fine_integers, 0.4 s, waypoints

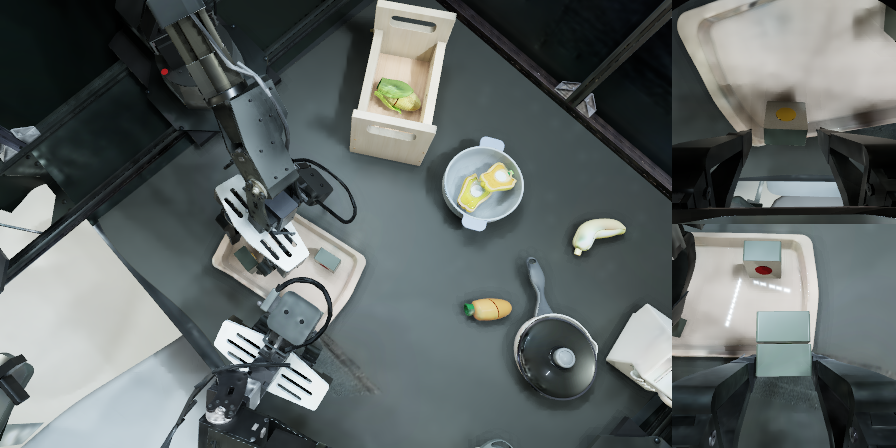R -169 38 64, 52 14 -84, 26 -97 0, 37. L -152 175 49, -35 2 -94, -2 -100 -2, 53. Camera -123 4 710, 15 17 -97, 73 -69 -1
-16872,3843,6352,-29260,-3870,-8538,3670,-15165,17540,4869,-30718,268,5586,5266

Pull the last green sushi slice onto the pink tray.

-16849,3842,6337,-29276,-3857,-8521,2136,-10006,8967,8687,-31046,-3299,6855,5606
